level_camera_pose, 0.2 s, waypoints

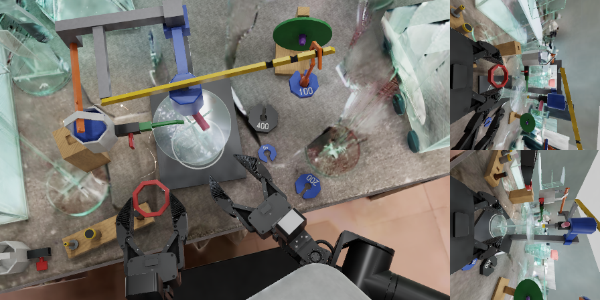R -3 883 169, -65 20 73, 75 1 66, 61. L -135 803 97, -13 30 95, 99 1 14, 65. Camera 977, 0 97 23, 100 0 0
R499721292435520573575501566061 L466701274487530595599501514065

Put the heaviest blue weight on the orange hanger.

R515724292422525557558497581068 L467698275490530595599501510024
